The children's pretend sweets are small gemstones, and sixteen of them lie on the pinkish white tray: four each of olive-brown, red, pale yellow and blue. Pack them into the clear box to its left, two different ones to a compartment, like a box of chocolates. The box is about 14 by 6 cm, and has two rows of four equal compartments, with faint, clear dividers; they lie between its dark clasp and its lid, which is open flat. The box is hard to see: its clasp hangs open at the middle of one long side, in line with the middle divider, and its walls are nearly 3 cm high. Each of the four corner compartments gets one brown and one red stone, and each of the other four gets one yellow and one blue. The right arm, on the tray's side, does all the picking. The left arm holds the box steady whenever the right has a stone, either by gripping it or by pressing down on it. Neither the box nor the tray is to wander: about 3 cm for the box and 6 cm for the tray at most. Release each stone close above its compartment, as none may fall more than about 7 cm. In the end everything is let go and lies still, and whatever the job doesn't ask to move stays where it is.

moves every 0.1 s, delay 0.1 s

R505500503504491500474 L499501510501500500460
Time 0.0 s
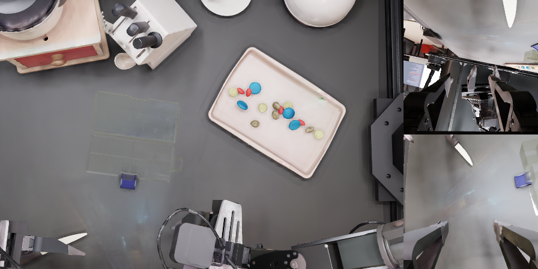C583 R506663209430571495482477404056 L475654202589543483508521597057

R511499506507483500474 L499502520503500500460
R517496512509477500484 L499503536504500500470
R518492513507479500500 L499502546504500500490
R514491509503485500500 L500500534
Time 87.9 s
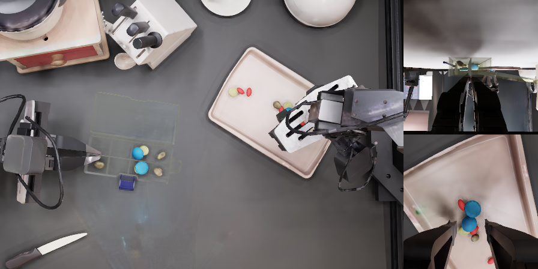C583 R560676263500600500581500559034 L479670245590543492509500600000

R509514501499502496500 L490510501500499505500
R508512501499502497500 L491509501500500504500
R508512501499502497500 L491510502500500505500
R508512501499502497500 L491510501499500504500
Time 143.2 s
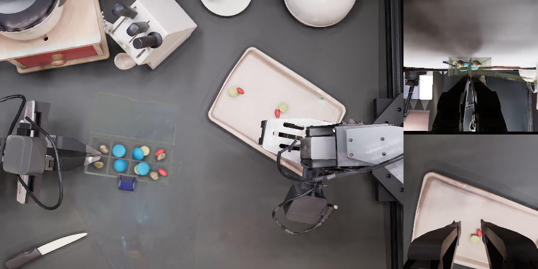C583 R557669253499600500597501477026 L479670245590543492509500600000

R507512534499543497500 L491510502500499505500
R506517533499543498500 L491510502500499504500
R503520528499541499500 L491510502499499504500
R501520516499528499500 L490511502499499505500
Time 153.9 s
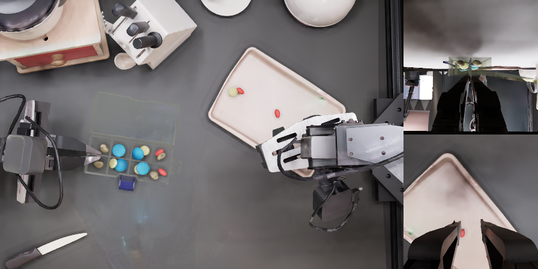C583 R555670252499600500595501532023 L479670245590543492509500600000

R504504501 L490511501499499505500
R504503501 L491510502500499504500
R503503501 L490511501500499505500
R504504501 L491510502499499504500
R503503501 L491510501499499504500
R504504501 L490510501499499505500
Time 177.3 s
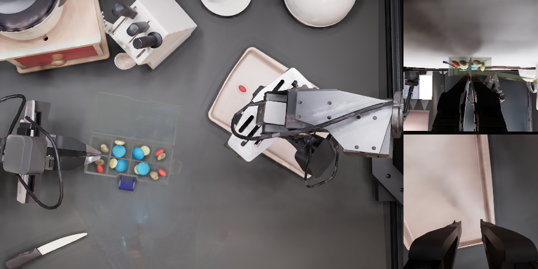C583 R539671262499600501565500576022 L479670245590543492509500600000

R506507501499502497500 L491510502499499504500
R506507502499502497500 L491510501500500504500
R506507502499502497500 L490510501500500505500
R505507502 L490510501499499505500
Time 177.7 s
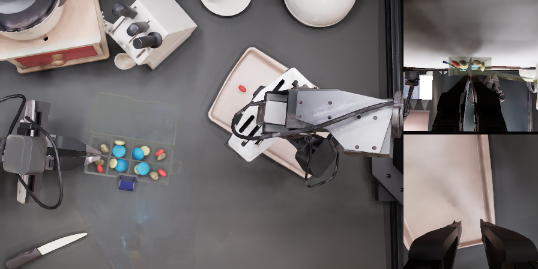C583 R539671262499600501565500576022 L479670245590543492509500600000

R505507502499502497500 L490511501499499505500
R506507502499502498500 L490511501500499505500
R506507502499502498500 L490511502500499505500
R506508509499502497500 L490511502499499505500
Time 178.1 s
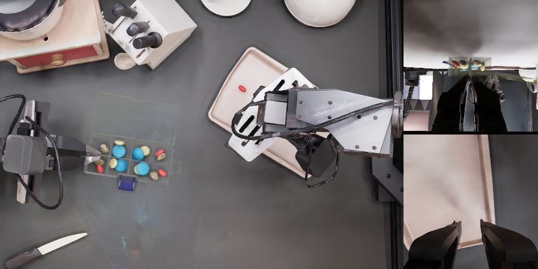C583 R539671262499600500565501576022 L479670245590543492509500600000

R506509515499502496500 L491510501499499504500
R506510525499503496500 L491510501499499504500
R504511531499503496500 L491510500500500504500
R503516529499503497500 L491510502500499504500
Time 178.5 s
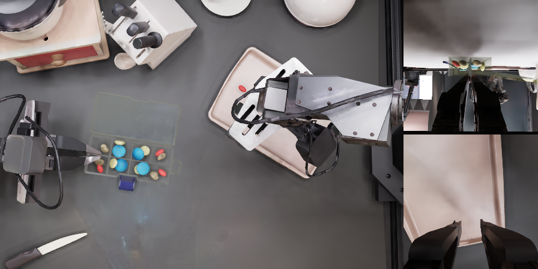C583 R540672267499600500566500575022 L479670245590543492509500600000

R504522523499503496500 L490510502499499505500
R503524513499502497500 L490510502499499505500
R503523506499501497500 L490511501499499505500
R503519503 L490511501499499505500
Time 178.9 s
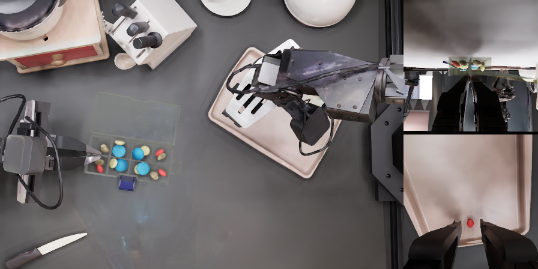C583 R540676274501600500567499574022 L479670245590543492509500600000

R505517501499501497500 L490511501500499505500
R506515501499501497500 L490511501500499505500
R506514501499501497500 L490511501499499505500
R506514501499501497500 L490511502500500505500
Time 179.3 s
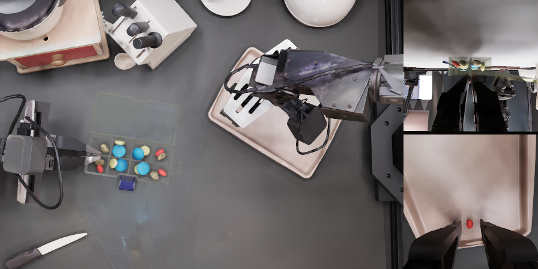C583 R539677274500600500567500574022 L479670245590543492509500600000

R506514501499502497500 L490511501500500505500
R507514501499502497500 L490511501499500505500
R506513501499501497500 L490511501499499505500
R507514500499501497500 L490511500499499505500
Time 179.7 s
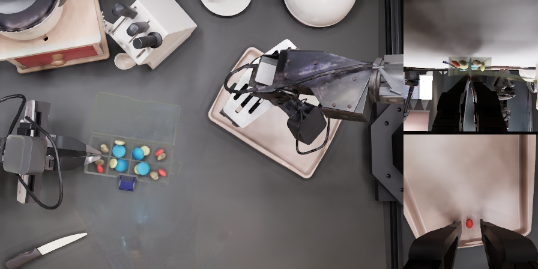C583 R539677274500600500567500574022 L479670245590543492509500600000

R507514501499502497500 L491511501500499505500
R507514501499502497500 L490511502500499505500
R506514501499501497500 L490511501499499505500
R506514501499501497500 L490511501499499505500
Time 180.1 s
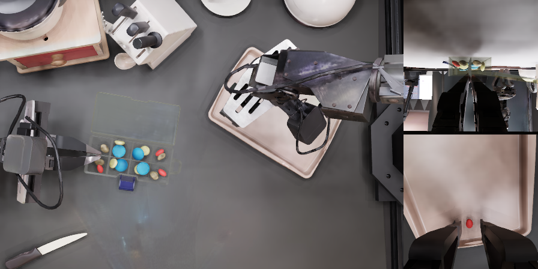C583 R539677274500600501567500574022 L479670245590543492509500600000

R507514500499502496500 L491511502500499505500
R506514500499502497500 L491510502500499504500
R507514501499502497500 L490510502499499505500
R506514500499501497500 L490511501499500505500
R507514501499501497478 L490511501500499505500
R507514501499502497478 L491510501500499505500
R508513503499502496490 L490511502500499505500
R510514504499502495495 L491510501499500504500
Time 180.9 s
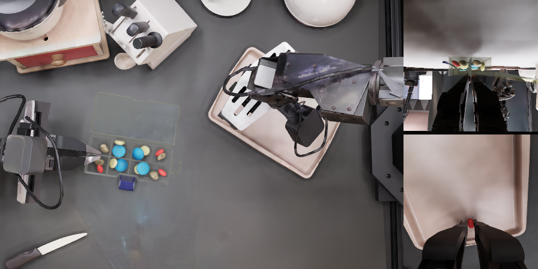C583 R538677273498600500566501575007 L479670245590543492509500600000

R511514505499502495495 L491510501499500504500
R511514504499502495495 L490511500500500505500
R511505504499502495495 L491510501500499505500
R510495505499502495495 L491510502499499505500
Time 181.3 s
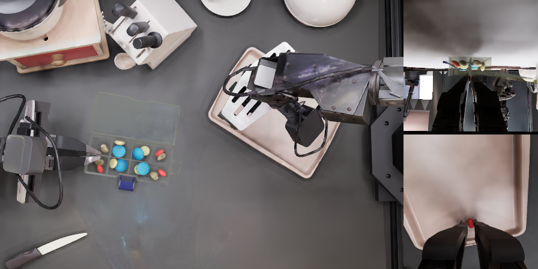C583 R538677273498600500566501575007 L479670245590543492509500600000

R503483501499503496495 L490511502499499505500
R492470497500503498495 L490511501500499505500
R471469488503505501495 L490511501500499505500
R455474479505506503495 L491510502499499504500
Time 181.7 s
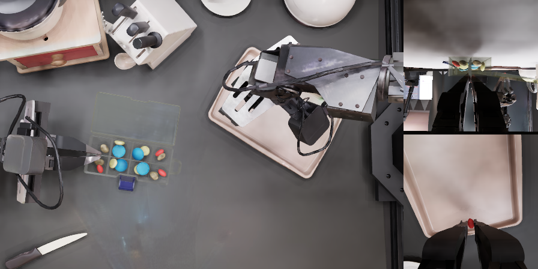C583 R537670273501600501569499573007 L479670245590543492509500600000

R442485471507506505495 L490511501499500504500
R438497470508508505495 L491510501499499504500
R436503470510509506495 L491509501500499504500
R435504470510509506495 L491509501500499505500
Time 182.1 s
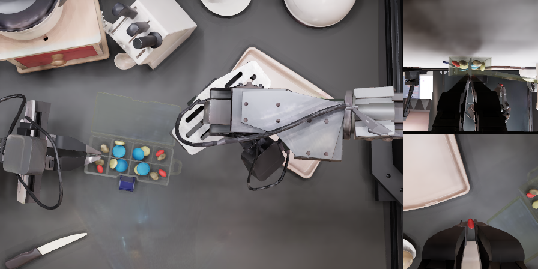C583 R516663264493599510576498565007 L479670245590543492509500600000

R435505470511509506495 L490511501499499505500
R435504471511509507495 L490511502500499505500
R444508475510509507495 L490511502500499505500
R452511480510509507495 L490510501499499505500
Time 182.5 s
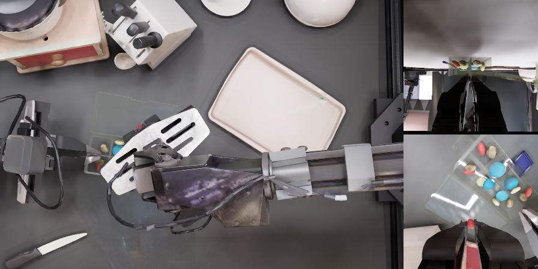C583 R493662254486596524583498556007 L479670245590543492509500600000

R466515486509508506495 L490511502499500505500
R475517490508507505495 L491511502499499505500
R484514495505505503495 L490511501500500505500
R489512497503503501495 L491510502500499504500
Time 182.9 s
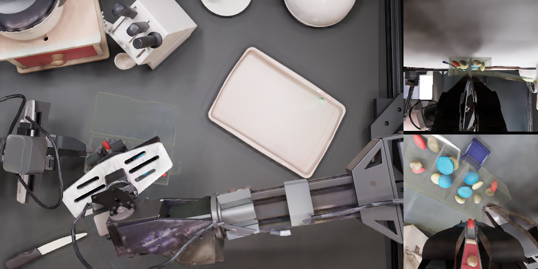C583 R481666249481592535588500547007 L479670245590543492509500600000

R494508498 L490511501500499505500
R497506499 L490511501499499505500
R498506499 L491510501499499504500
R498505500 L491510501499499504500
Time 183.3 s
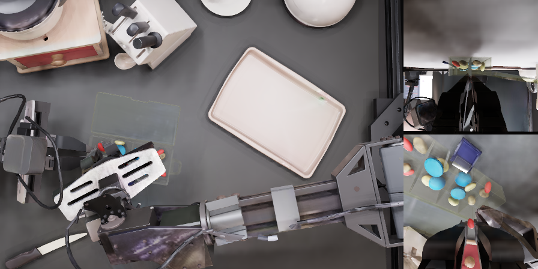C583 R480667248482591537589499546007 L479670245590543492509500600000

R498505499 L490511501500499505500
R498505499 L490510501500499505500
R498506500 L491511502500499505500
R498505500 L490511501500500505500
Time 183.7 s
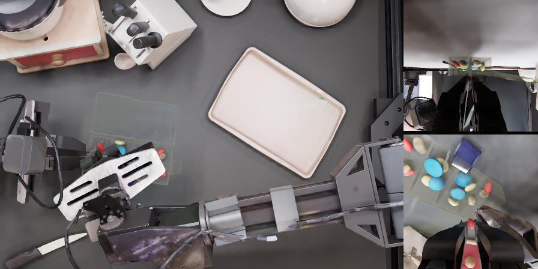C583 R480667248482591538589499546007 L479670245590543492509500600000

R499505500 L490511501500500505500
R498505500 L491510501500500504500
R499505500 L491510501500499504500
R498504500 L491511501500500505500
R499506499 L491510501500500504500
R499505500500499500514 L491510502499499505500
R499505500500499500511 L491510501499500505500
R498505499500500500509 L491510501500500505500
R498506499 L492510501500500504500
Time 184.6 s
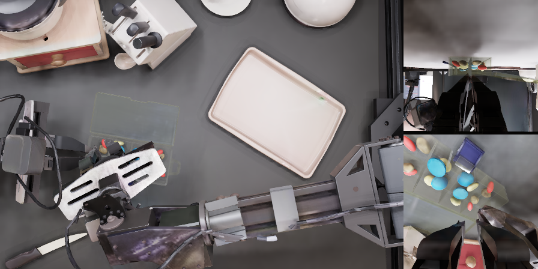C583 R480667249483591538589498545013 L478670245590543492509500600000

R497505499 L492510502499499504500
R497505498 L492510501500499504500
R503497497 L492510501500499504500
R507489496 L492510502500499504500
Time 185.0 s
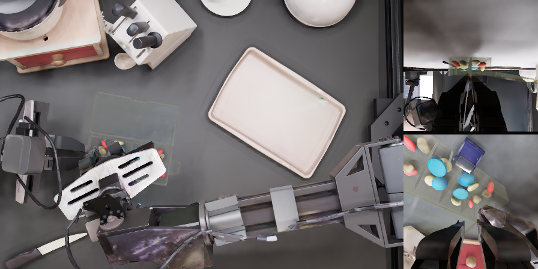C583 R480667249483591538589498545014 L478670245590543492509500600000

R521479491 L491510501500499505500
R532471486 L491510501500499505500
R546469480 L492511501500499505500
R555473476 L492511502500500505500
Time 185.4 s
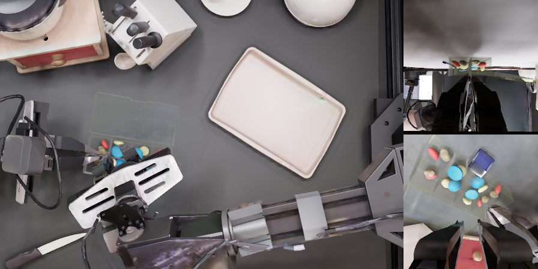C583 R487661246483591538589498545016 L478670245590543492509500600000

R549480479 L492510502500500504500
R540486484 L491511502500499504500
R528492491 L491510501500499504500
R521495495 L492509501500500504500
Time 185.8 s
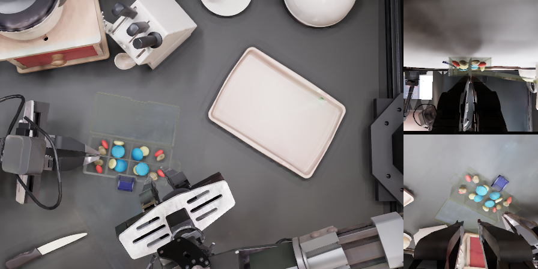C583 R502654238482591538589499546016 L478670245590543492509500600000

R513498499 L491510502499499505500
R507499500 L492510502499499505500
R504501502 L492511502500499505500
R503500502 L491511501500500505500
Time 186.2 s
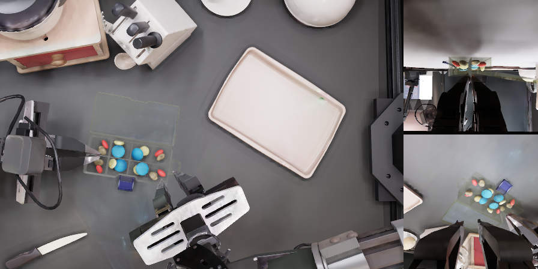C583 R506653237482591538589499546016 L478670245590543492509500600000

R502500501 L491511501499499505500
L491511502499499505500
L491510501500500505500
L491510502500499505500
L491511501500500505500
L491511502499499505500
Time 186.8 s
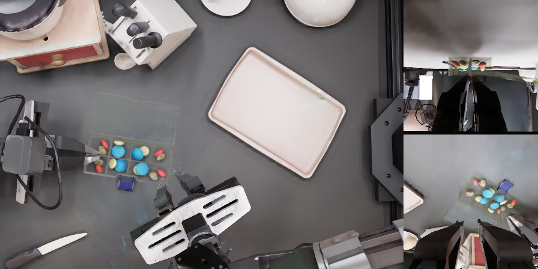C583 R506653237482591538589499546016 L478670245590543492509500600000

L491511502499499505500
L491511501500499505500
L491510501500499504500
L492510501499500504500
L492509502499500504500
L491510502499499504500
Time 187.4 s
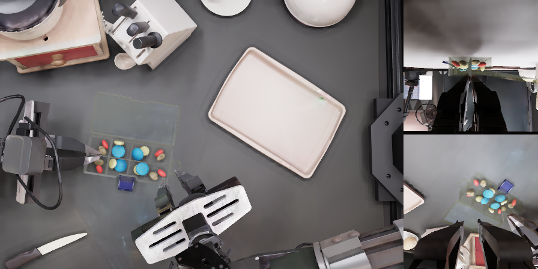C583 R506653237482591538589499546016 L478670245590543492509500600000

L492510501500499504515
L492509502500499504515
L491510502499499505511
L491510500500500505500
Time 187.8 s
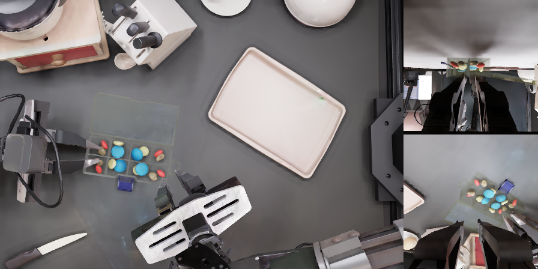C583 R506653237482591538589499546016 L478671246590543492508500600014

L491509500500500504500
L492509500500500504500
L492509501500500504500
L496503500500500504500
L501497499500500504500
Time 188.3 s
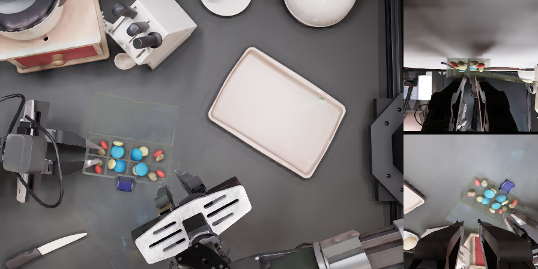C583 R507653237482591538589499546016 L478671246589544492508500600014

L500491499500500504500
L500483499
L494474500
L489469501
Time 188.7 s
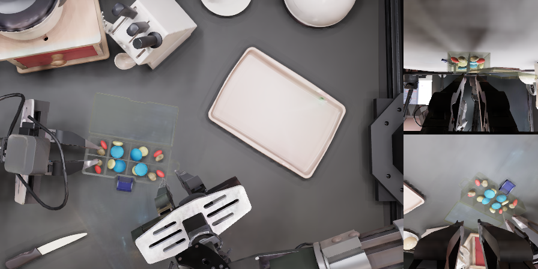C583 R507653237482591538589499546016 L478667245588548492509500600015

L481474502
L475483503
L477491505
L481495506
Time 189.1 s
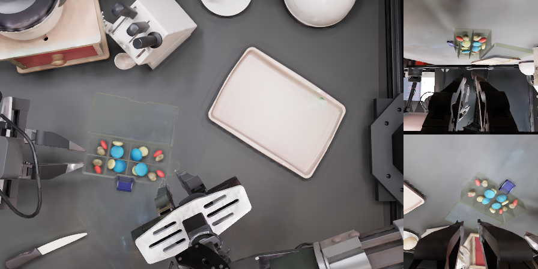C583 R507653237482591538589499546016 L474658245588546491510500599015

L487500504
L492503503
L495505503
L495505503
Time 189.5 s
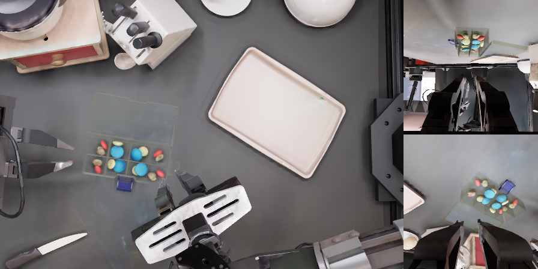C583 R507653237482591538589499546016 L471656245588546491510500599015

L496504503
L496504503
L496504503
L496505503
L496504503
L496504503
L497503503
L496504503
L496504503
L496505503
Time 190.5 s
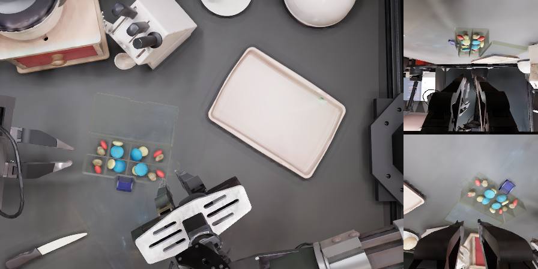C583 R507653237482591538589499546016 L470656245588546491510500599015

L496505503
L496504503
L497504503
L497504503
